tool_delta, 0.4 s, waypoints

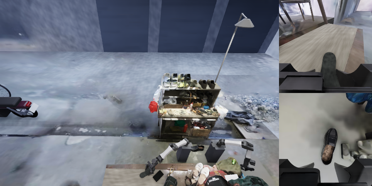R 1535 2100 922, -6 87 -49, -100 -2 9, 73. L 106 1914 806, -75 44 -50, -54 2 84, 74. Camera 1946, 0 59 81, 100 0 0

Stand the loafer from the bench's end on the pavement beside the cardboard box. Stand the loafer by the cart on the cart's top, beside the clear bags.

R500500500500500500500 L568505487496516499500
